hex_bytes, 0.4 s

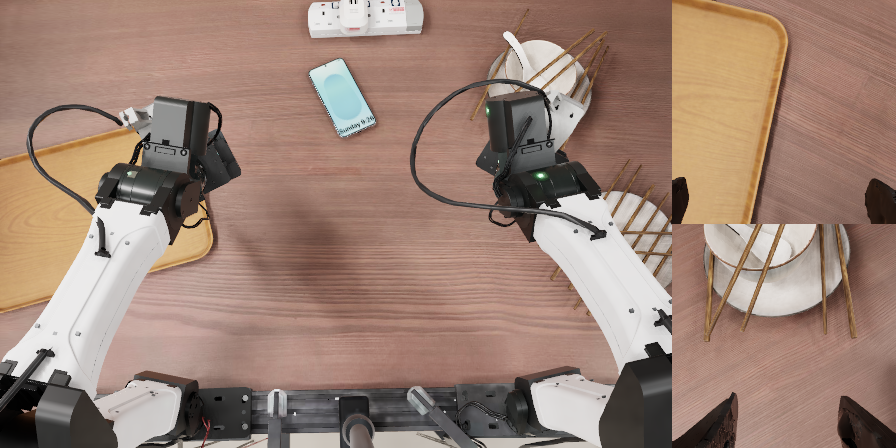R 261 749 349, 31 75 58, 85 6 -53, 45. L -217 746 321, -18 85 50, 89 -7 44, 88. Camera 889, -1 95 30, 100 1 0

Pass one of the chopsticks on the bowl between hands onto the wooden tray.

89867095E631536911BD38C392E8C49374D36D51EB
